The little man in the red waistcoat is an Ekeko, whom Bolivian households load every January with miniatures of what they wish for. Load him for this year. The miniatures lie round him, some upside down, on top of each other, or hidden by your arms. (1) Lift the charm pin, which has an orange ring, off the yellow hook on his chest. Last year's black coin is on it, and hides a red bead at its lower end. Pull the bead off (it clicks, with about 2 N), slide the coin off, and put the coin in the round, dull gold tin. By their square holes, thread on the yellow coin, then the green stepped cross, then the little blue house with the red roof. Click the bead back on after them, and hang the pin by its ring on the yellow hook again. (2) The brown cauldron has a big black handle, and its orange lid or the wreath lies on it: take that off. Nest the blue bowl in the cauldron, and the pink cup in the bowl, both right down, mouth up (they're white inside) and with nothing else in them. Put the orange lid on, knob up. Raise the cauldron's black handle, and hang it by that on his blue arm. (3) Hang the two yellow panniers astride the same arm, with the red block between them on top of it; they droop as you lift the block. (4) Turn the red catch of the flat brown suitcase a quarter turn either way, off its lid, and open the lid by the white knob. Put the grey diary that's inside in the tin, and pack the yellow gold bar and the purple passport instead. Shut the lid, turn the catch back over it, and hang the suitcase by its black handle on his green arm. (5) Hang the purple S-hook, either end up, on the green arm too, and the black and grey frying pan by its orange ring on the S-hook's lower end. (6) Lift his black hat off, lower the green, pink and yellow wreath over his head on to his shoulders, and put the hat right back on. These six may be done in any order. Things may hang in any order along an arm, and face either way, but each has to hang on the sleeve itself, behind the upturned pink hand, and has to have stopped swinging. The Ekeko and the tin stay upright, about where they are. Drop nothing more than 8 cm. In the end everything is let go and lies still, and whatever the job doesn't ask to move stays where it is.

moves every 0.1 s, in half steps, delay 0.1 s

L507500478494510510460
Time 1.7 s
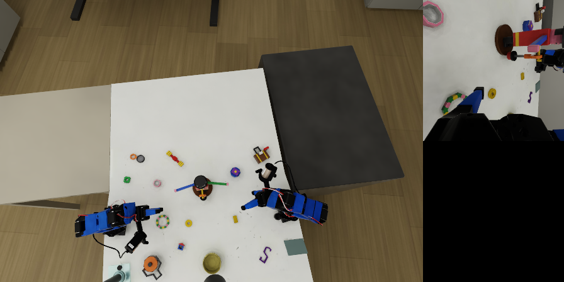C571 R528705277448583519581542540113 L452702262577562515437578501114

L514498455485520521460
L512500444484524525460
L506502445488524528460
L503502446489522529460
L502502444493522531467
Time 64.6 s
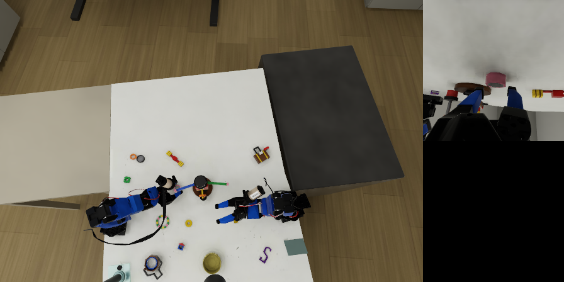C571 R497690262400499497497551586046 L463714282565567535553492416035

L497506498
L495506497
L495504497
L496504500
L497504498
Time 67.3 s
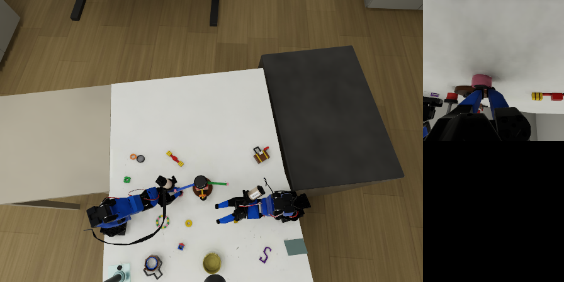C571 R497690262400499497497551586046 L463715282564568534553492416027

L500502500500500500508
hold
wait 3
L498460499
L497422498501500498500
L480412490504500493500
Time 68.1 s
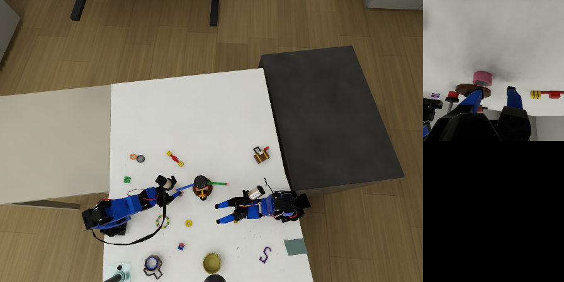C571 R497690262400499497497551586046 L461711281562571533553492416035

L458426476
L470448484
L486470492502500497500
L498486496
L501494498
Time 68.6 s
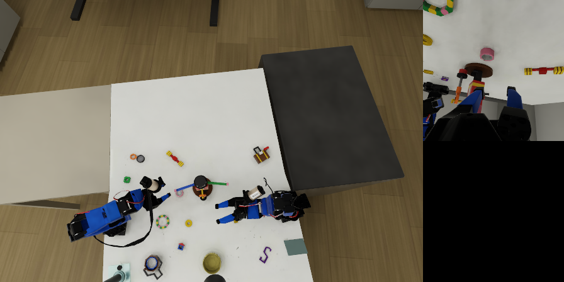C571 R497690262400499497497551586046 L455698278564569534553492416035

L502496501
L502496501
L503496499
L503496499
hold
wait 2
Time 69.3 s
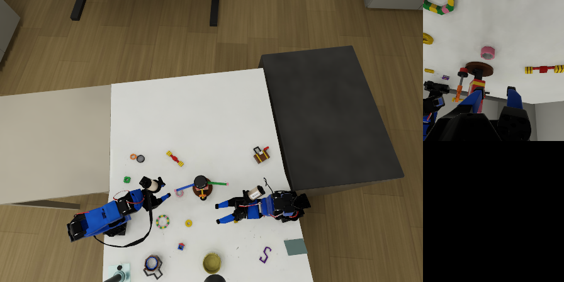C571 R497690262400499497497551586046 L455698278564569534553492416035

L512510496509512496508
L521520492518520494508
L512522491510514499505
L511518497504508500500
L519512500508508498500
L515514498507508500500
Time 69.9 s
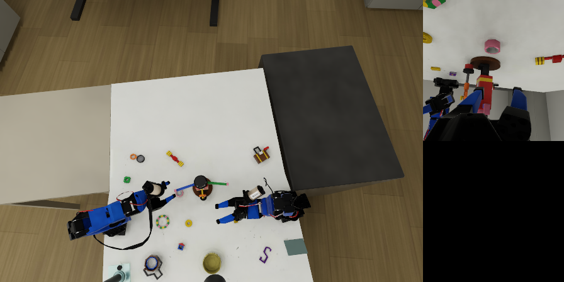C571 R497690262400499497497551586046 L461699277573560533543498410042

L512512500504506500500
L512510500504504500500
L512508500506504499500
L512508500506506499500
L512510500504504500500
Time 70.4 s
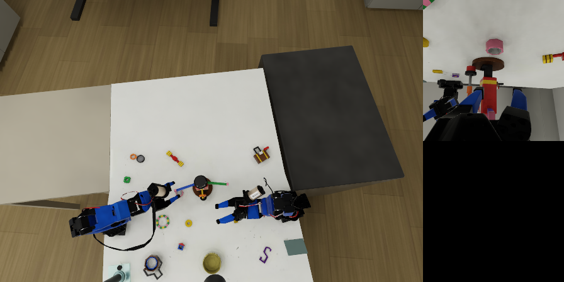C571 R497690262400499497497551586046 L464701277575558532539500408042

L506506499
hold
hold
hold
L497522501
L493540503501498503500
